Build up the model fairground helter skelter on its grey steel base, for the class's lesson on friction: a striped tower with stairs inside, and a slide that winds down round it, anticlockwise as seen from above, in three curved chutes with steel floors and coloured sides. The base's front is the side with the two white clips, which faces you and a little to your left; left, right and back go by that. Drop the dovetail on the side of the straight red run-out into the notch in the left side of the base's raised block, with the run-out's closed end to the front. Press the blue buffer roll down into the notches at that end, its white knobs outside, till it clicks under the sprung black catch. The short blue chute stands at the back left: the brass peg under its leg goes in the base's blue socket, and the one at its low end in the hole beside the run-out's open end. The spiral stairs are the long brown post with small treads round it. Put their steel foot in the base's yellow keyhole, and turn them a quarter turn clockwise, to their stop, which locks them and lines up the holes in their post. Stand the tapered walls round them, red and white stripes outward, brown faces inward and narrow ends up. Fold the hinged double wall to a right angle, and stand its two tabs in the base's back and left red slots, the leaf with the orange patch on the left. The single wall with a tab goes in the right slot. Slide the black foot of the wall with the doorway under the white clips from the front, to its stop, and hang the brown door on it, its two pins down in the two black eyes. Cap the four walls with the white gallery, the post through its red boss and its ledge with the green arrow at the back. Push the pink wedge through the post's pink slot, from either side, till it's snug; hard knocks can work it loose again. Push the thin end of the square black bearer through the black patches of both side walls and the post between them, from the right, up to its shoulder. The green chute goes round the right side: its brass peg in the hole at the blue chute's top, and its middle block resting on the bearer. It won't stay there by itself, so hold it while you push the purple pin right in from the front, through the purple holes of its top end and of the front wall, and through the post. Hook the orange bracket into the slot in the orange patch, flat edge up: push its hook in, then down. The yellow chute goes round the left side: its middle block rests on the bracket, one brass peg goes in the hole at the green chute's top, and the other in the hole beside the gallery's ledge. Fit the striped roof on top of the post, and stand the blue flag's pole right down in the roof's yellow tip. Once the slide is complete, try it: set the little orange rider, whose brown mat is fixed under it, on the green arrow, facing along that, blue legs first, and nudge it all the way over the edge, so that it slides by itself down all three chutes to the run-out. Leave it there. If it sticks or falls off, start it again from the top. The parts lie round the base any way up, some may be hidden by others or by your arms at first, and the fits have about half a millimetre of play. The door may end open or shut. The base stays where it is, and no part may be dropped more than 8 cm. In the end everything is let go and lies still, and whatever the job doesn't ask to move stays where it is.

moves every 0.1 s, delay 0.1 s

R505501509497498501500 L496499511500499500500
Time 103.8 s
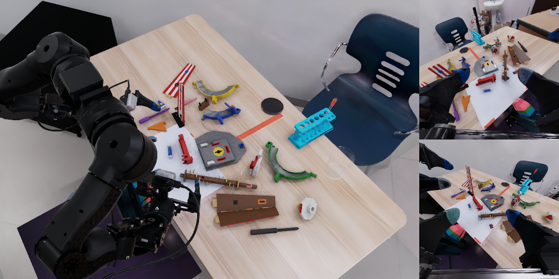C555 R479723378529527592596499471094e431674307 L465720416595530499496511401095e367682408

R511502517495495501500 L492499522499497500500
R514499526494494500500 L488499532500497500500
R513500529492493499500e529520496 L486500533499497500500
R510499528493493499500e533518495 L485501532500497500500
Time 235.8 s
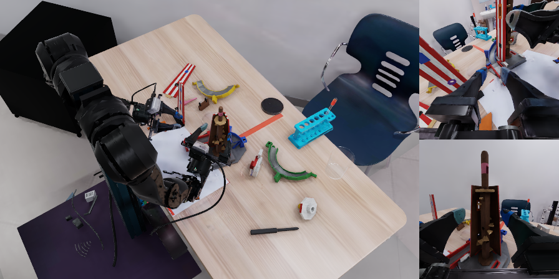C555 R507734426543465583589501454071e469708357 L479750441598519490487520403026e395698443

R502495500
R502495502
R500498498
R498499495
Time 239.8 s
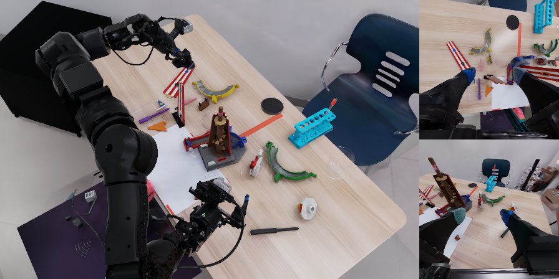C555 R517724369559526577579500439071e466671298 L482720479553582519555483418072e403688457

L489520529497490504500
L490522529497490504500
L492521527498491503500
L493522525498491503500
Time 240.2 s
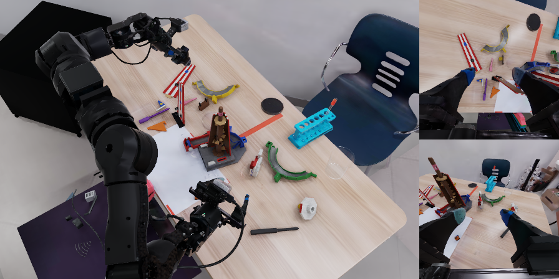C555 R517724369559526577579500439071e466671298 L477728491545586523567484428073e404689457

L493524525498490504500
L494523523498490504500
L496525521499490503500
L497527521500489503500
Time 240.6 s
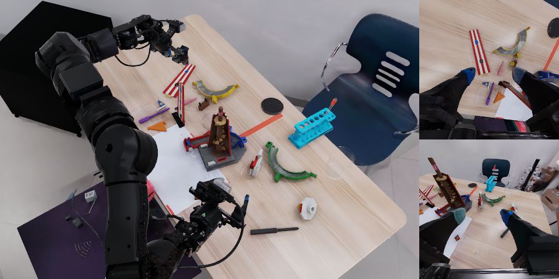C555 R517724369559526577579500439071e466671298 L473738501537589527577487438073e409690457

L497525516500490503500
L497527508503489504500
L496530503506489504500
L497526496504493503500
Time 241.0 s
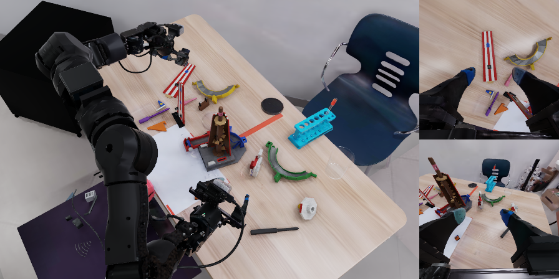C555 R517724369559526577579500439071e466671298 L471747508528589536586493450073e414692455

L494521488504496502500
L491517485506498502500
L491516483506499502500
L493515486504500502500e494513485
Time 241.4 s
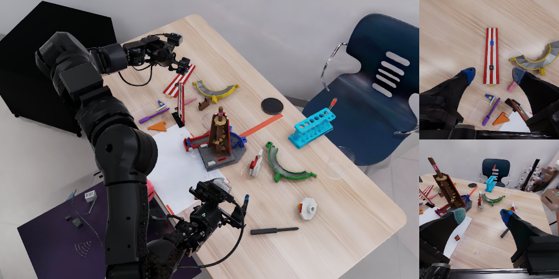C555 R517724369559526577579500439071e466671298 L470754505524586545590498456073e414696452

L494514490e498511486
L496513490500500500500
L497511492501500500500
L497510495
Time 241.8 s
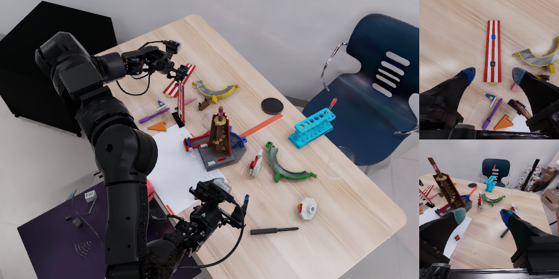C555 R517724369559526577579500439071e466671298 L468758502523585548590501456073e413699447

L498509497
L498509499
L498508499
L499505499
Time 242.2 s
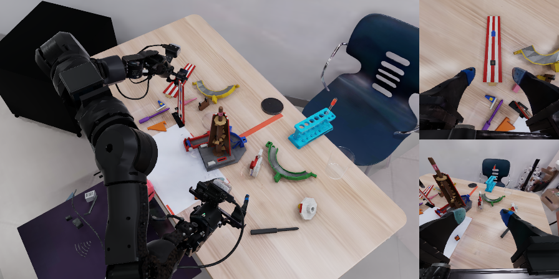C555 R517724369559526577579500439071e466671298 L468760501523584549590502456073e413700446

hold
hold
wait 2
L500508500
L500516499
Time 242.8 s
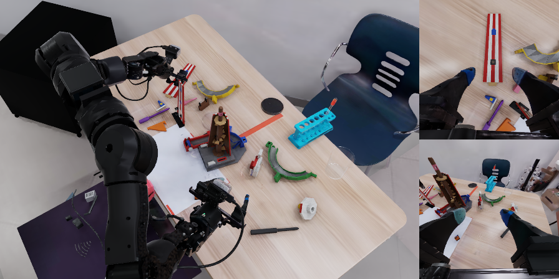C555 R517724369559526577579500439071e466671298 L467762501523584549590502456073e414701446

L500520497
L502518497
L503514499
L503511499
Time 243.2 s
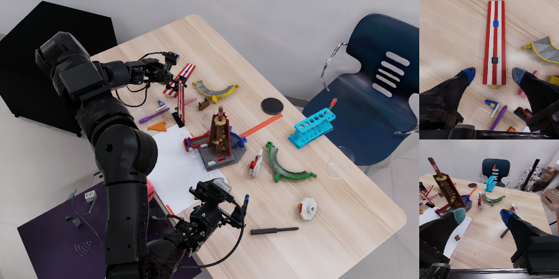C555 R517724369559526577579500439071e466671298 L466769501522584549590502456073e417701444

L503507500
L502506500
L502504500
L502503500
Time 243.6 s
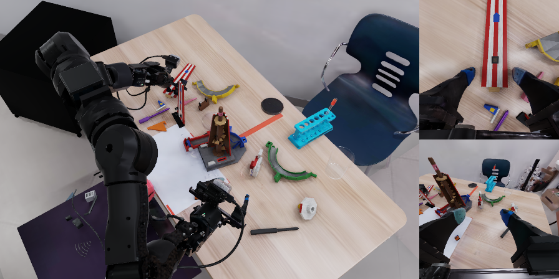C555 R517724369559526577579500439071e466671298 L466772501522585549590502456073e420701444

L503501500500501500460
L502501499500501500460
L500501499500501500460
L500501499500501500460
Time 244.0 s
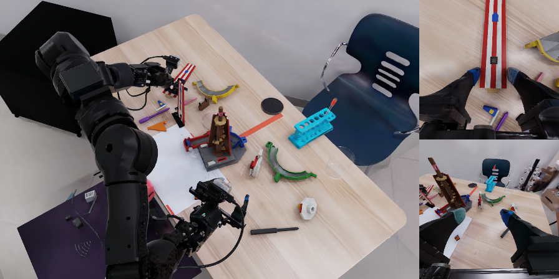C555 R517724369559526577579500439071e466671298 L467773501523584549590501456053e421701444

L500500500500500500460
L500500500500500501460
L498498500
L496496500
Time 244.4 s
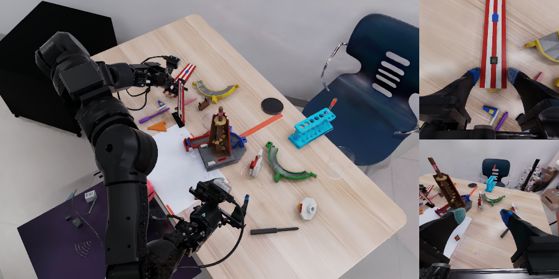C555 R517724369559526577579500439071e466671298 L468773501523584549589501455053e421701444

L497492501
L495491502
L496486503
L496482503
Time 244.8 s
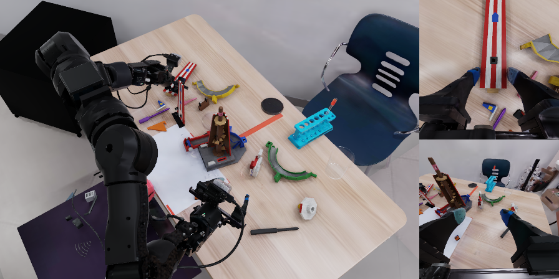C555 R517724369559526577579500439071e466671298 L468770500523584548589501455053e418701444

L496479503
L496478503
L496486503
L496494503
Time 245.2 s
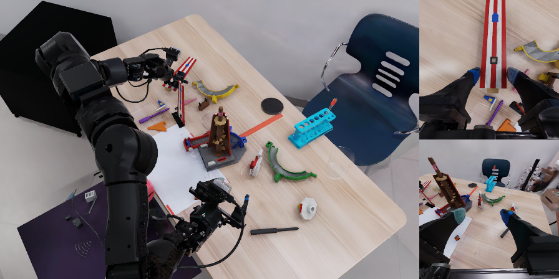C555 R517724369559526577579500439071e466671298 L468762500524584548589501454053e414701445

L496500501
L497500501
L497499502
L497499502
L498499501
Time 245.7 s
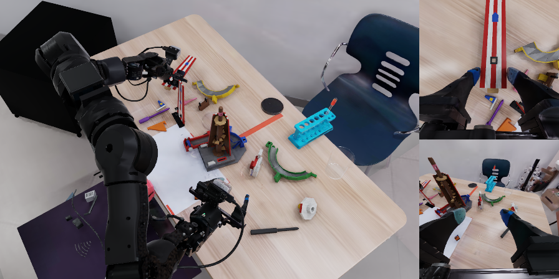C555 R517724369559526577579500439071e466671298 L467762501523584548589502454053e413701446

hold
hold
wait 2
R498495508502499504500 L503492503504499501490
R497491516503498507500 L506484506508499501490
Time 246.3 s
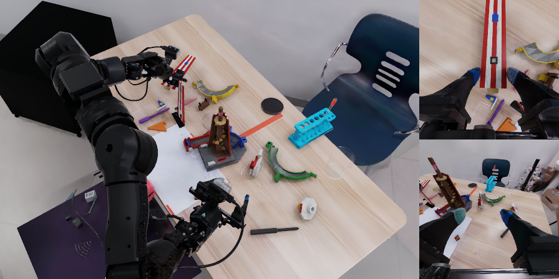C555 R518724369559527576579501439071e466671298 L467761501522584549590502455053e413700446

R494482529505495510500 L513473509513501501490
R492477536505494512500 L516465511517502502490
R492471541506494513500 L517460511518504502490
R492471542506494513500 L517458511518506501490e502501498
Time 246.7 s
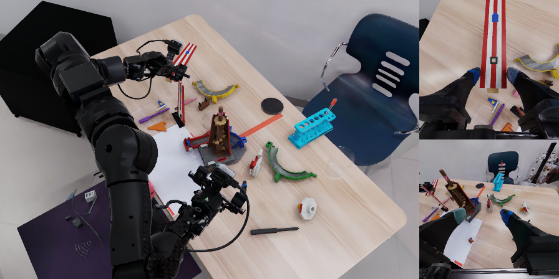C555 R515719379550533580580517443071e469671298 L470751504519575564589514457053e413700446

R492471541507494513489 L515457509517508501490e499502496
R491472541507493513489 L513459504515509500490
R491473540506493513493 L512465495513511501490
R492472541506494513500 L508463497515512502490
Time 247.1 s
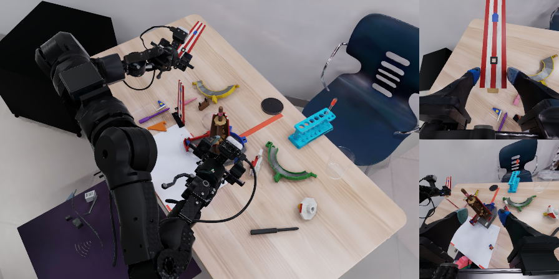C555 R513709395537535586579537451060e475676302 L475734508526558577584525453053e412700446

R492471541507495513500 L506465493515513502490e486502494
R491470541508494513500 L505467490514513502490e485504491
R491470541508494513500e510540540 L505472483512512500490
R492471541507494513500e509539548 L507474479513513501490
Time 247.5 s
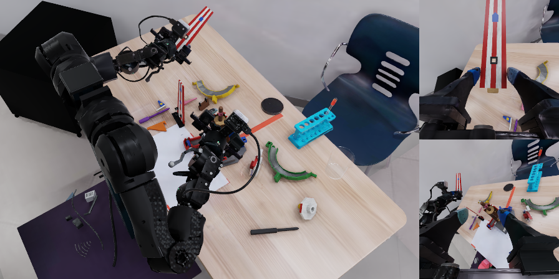C555 R509699410523535591573555460060e481687312 L478719506538541583576538446053e406700446

R493472541507495514500 L506473478515513501490
R494473540506495514500 L507474475515513501490e486503489
R493475537506494513500 L507479474514511501490e489506486
R493476535506495512500e504515551 L506484473512509500490
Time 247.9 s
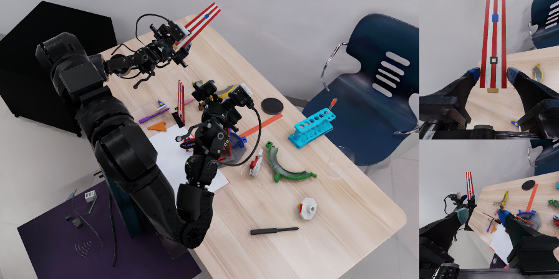C555 R506689426510531595563572470060e485698330 L480707498551524582566551444053e401699445

R495484525504496509500e497514543 L506491478508507500490
R496484523504497508500 L508489475510508501490
R499485523503498508500 L508484472515508501490e496507486
R497488524503497506500 L510484466517509500490e497509481
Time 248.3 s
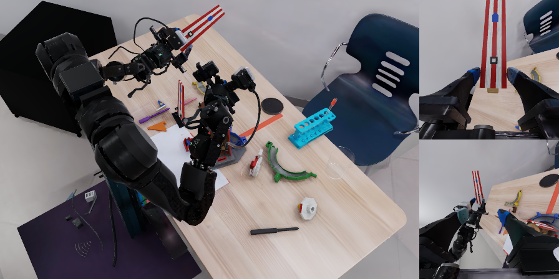C555 R504683436501526596554581477060e486702345 L482701489559510580560561448053e398700442

R496495522502497504500e492504532 L510490464514508500490
R498500518e487506528 L511492463514507500490
R498499515 L511491463516507500490
R500502508 L511494464515506500490e502510478
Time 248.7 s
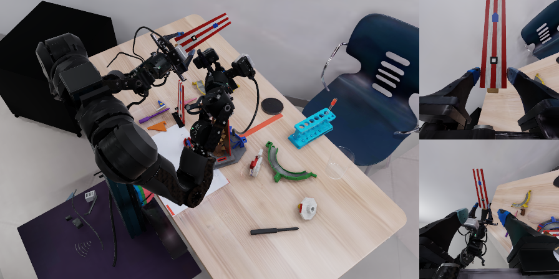C555 R503681444497524597551584481060e485703355 L486694477566491574555573460053e397702436

R499500504 L509497469513505500490e503510476
R499498502 L507502476507503500490
R499498502e495502506 L506502481507502501490
R499499502e494502507 L506501483507502500490
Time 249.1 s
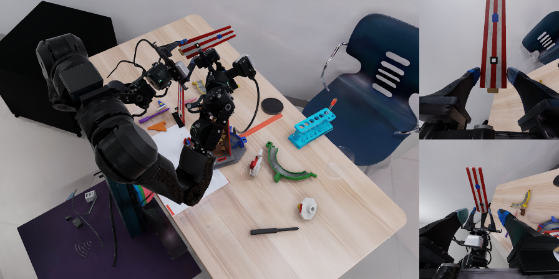C555 R504682445497525597551584480060e484703356 L488692466570478568553579471053e398705430

R499498501 L505501486505502500490
L504501489503502500490e502504485
L503500491503502500490e502505483
L502503492502500500490
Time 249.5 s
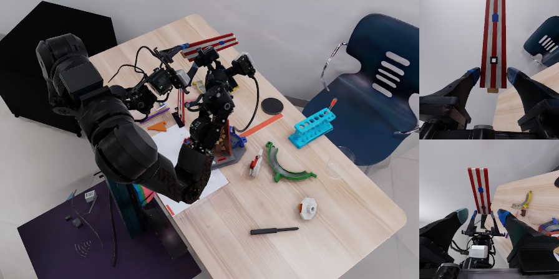C555 R503681445497524597551584481060e483703358 L490691462571472564553581476053e398706428

L503503491503501500490
L503502493
L503500492503501500490
L503499491504501500490e503503488
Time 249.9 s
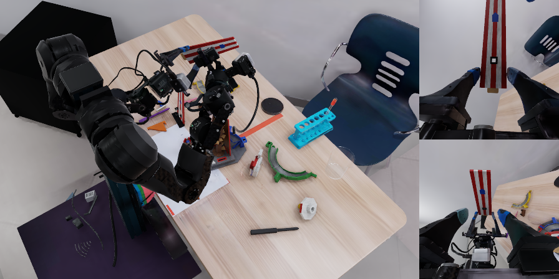C555 R503681445497524597551584481060e483703358 L490691460572469563553583480053e399707424

L503501493e502503488
L501503498
L501502498
L502501498
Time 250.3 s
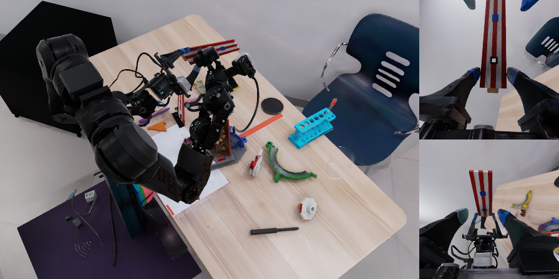C555 R503681445497524597551584481060e483703358 L490691458572467562553583482053e399707422

L502501498
L502500498
L501500499
hold
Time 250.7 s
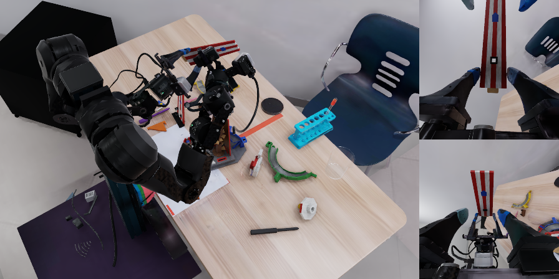C555 R503681445497524597551584481060e483703358 L491691458572468562553583482053e399707422

hold
hold
R499501506
R498502512
R499501510
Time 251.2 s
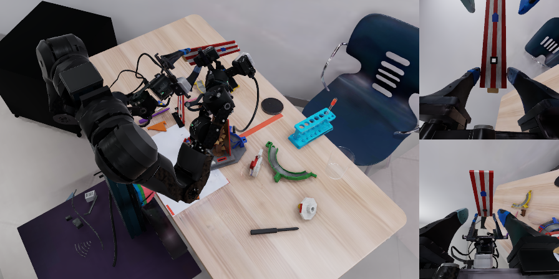C555 R503682446497524597550584480060e483703359 L491691458572468561553583482053e399707422

R499500509
R500500509
R499500509
R499500508
